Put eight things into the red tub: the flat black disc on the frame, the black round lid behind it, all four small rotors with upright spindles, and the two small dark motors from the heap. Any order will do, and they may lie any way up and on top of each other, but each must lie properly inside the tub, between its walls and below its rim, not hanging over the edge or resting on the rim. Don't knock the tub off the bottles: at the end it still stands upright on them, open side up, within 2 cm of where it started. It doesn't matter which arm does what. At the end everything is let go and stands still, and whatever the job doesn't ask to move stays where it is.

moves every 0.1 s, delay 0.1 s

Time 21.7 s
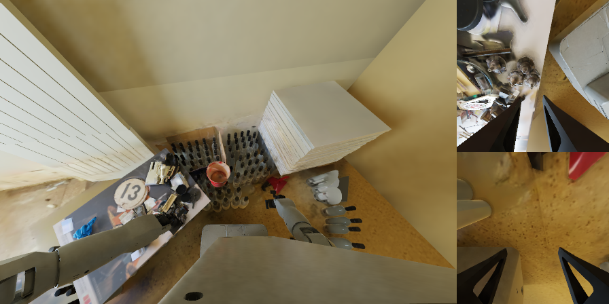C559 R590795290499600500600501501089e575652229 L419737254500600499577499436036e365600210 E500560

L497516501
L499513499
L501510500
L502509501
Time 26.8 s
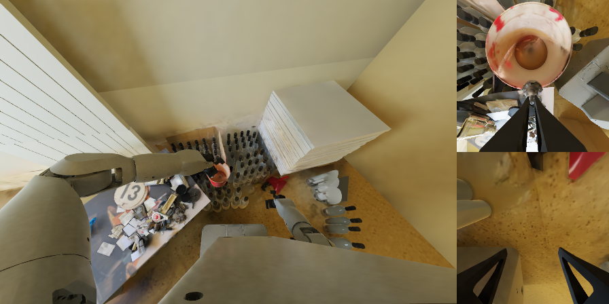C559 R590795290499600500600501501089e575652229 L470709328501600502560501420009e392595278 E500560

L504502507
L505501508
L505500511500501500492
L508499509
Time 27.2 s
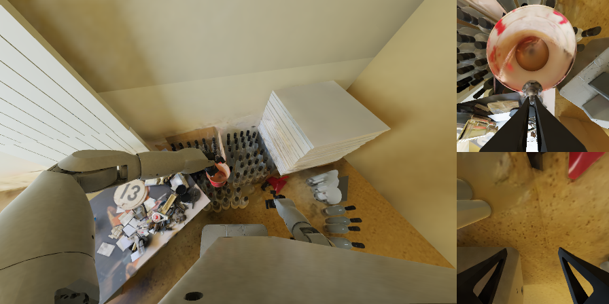C559 R590795290499600500600501501089e575652229 L470710330499600500560501420009e395595281 E500560

L507499509
L506499508
L504500508
L504500508501501500492
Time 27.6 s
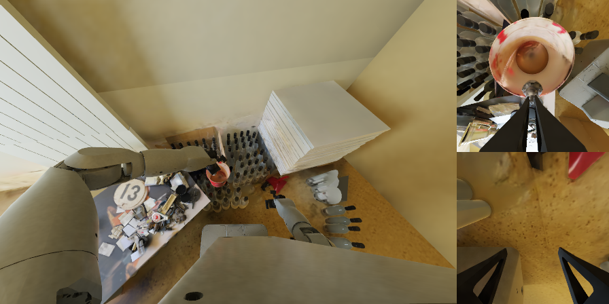C559 R590795290499600500600501501089e575652229 L472710332500600500560500420009e398595283 E500560

L503499506
L502500502
hold
hold
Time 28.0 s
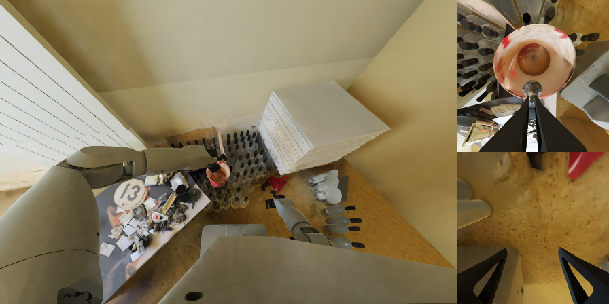C559 R590795290499600500600501501089e575652229 L473710334500600501559501419009e399595284 E500560

hold
L500514498
L498527496499501500492
L498536495
L500539492e511536483
L502537495e512539480
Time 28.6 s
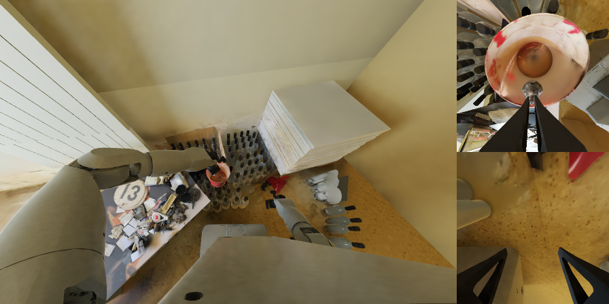C559 R590795290499600500600501501089e575652229 L472718334499600501558501419009e402599284 E500560

L500541495e514538481
L498543491
L499535489
L502525493
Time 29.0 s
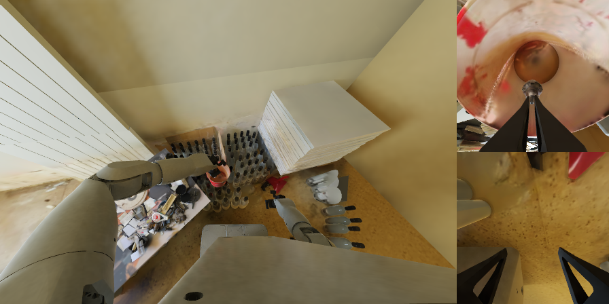C559 R590795290499600500600501501089e575652229 L471732333499600500558501419009e407610278 E500560

L504511501e507517490
L503508504e506517488
L500514497
L496518490
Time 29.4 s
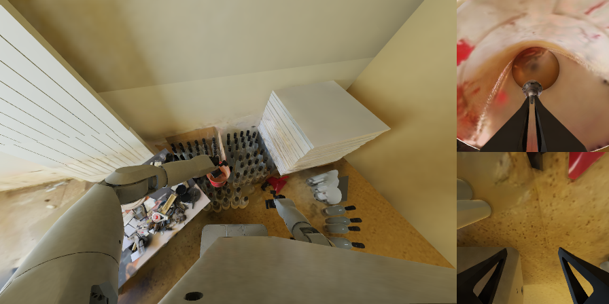C559 R590795290499600500600501501089e575652229 L474736336501600502558501419009e411615276 E500560

L498514493
L500510498
L503507502e506511493
L503508502e506512492
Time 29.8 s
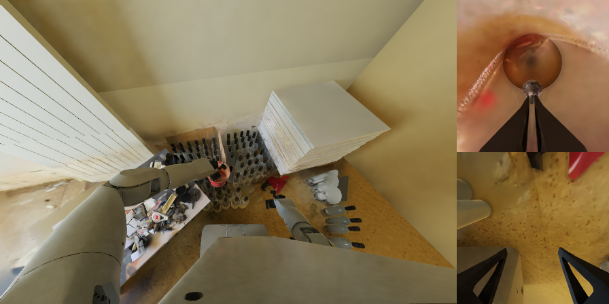C559 R590795290499600500600501501089e575652229 L472741333499600500558500419009e412618275 E500560

L500511496
L499509492498500500514
L499505495499500500514
L500501499500500500512
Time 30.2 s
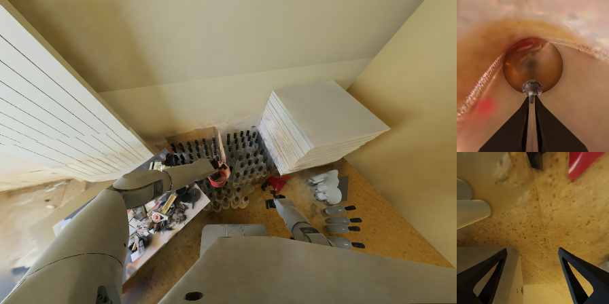C559 R590795290499600500600501501089e575652229 L472743333500600500558500419015e414620273 E500560

hold
hold
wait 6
L500478500
L500455500
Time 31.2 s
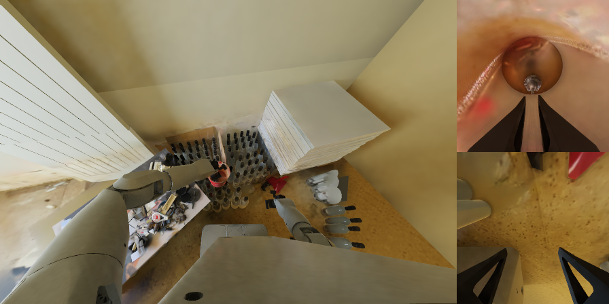C559 R590795290499600500600501501089e575652229 L473742332500600499558500418021e413619273 E500560

L498443501
L491444503
L485455495501499501500e469456515
L483461487501498501500e468464505
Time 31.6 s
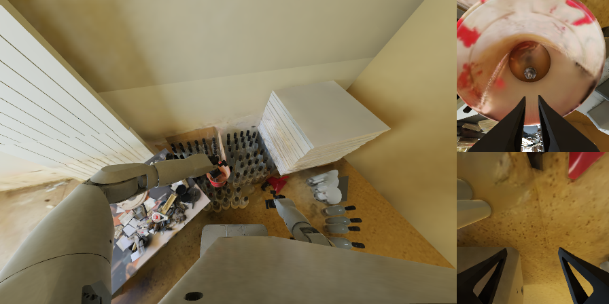C559 R590795290499600500600501501089e575652229 L473724331501600499558499419021e403609276 E500560

L481477479500498500500
L477492475501497500500
L475503467500497501500
L475507462498497500500
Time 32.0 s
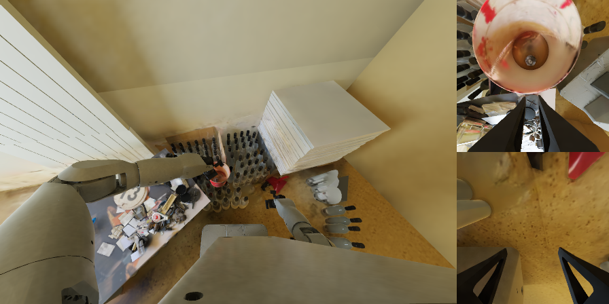C559 R590795290499600500600501501089e575652229 L466715324500600501561501421021e392600273 E500560

L477507465e477507468
L477506469500498500500e478508466
L476509465499496500500
L473512462498495501500
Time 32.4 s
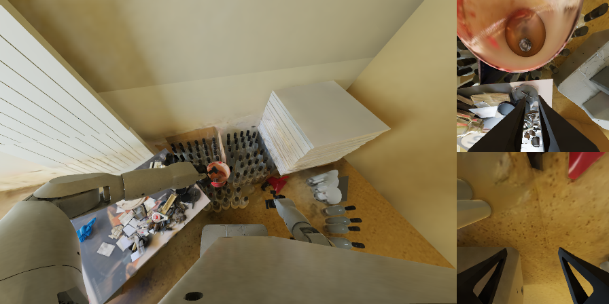C559 R590795290499600500600501501089e575652229 L459716312501600501563501423021e383602262 E500560

L475511465498495501515
L477510469499496500515
L478509469500497500509e484501470
L476509470500497500500e484501468
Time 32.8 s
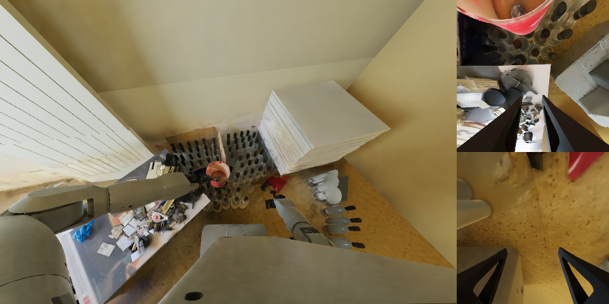C559 R590795290499600500600501501089e575652229 L450720299500600500568500427034e376601252 E500560

L474511464499497500500
L473512462498497501500
L474510466499497501500
L477509471500496500500
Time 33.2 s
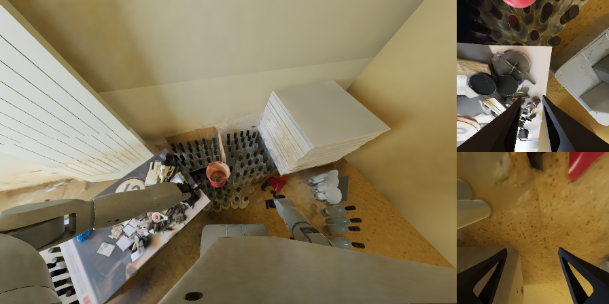C559 R590795290499600500600501501089e575652229 L440723287500600499571500430035e371599242 E500560

L478508471500497500500e488496473
L475508469500497501500e489496472
L475510464499497501500
L475511462498497501500
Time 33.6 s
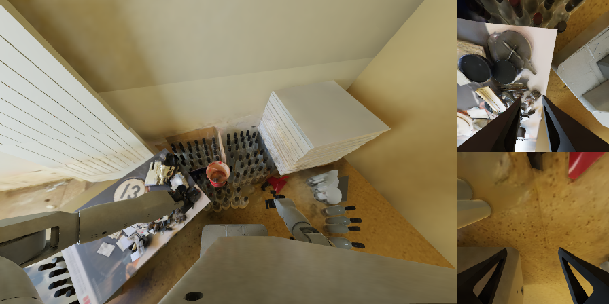C559 R590795290499600500600501501089e575652229 L432725279500600501574501433035e366597234 E500560

L484507477
L488507484500498500500
L488507487500497500500e497500485
L488508484e497501484
